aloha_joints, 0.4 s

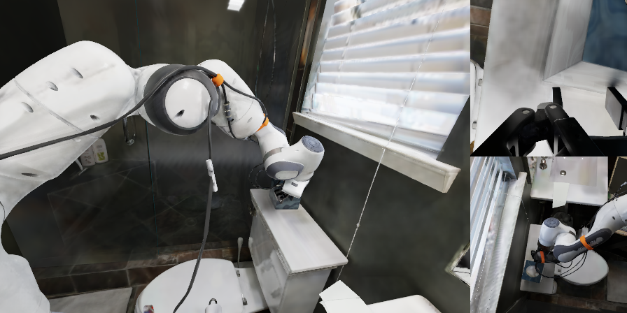R joints -52 47 -1 -83 38 144 78, 511 -609 95, 45 -5 -89, 30 -93 20, 45. Camera -182 -355 558, 93 -2 -38, 1 -100 8
[-0.916, 0.822, -0.024, -1.452, 0.669, 2.509, 1.362, 0.51]

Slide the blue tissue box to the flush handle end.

[-0.850, 0.925, -0.053, -1.307, 0.632, 2.518, 1.481, 0.51]
